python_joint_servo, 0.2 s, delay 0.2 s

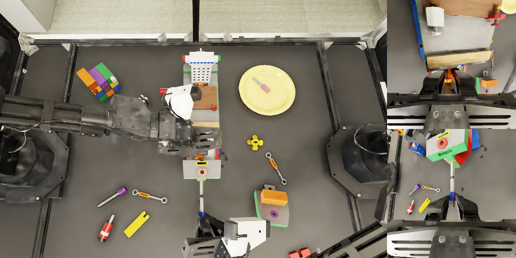R joints 36 35 -5 -47 77 152, -144 -11 90, 65 33 -68, 0 -90 -43, 14. L joints 1 17 12 3 42 -91, 23 -8 83, 5 -33 -94, 1 -94 33, 13. Camera -119 9 684, 32 0 -95, -1 -100 -1
right.servo_j([0.631, 0.603, -0.087, -0.820, 1.346, 2.655])
right.gripper.move(0.014)
left.servo_j([0.023, 0.305, 0.204, 0.061, 0.736, -1.591])
left.gripper.move(0.013)

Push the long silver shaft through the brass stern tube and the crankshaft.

right.servo_j([0.609, 0.585, -0.050, -0.832, 1.321, 2.654])
right.gripper.move(0.000)
left.gripper.move(0.000)
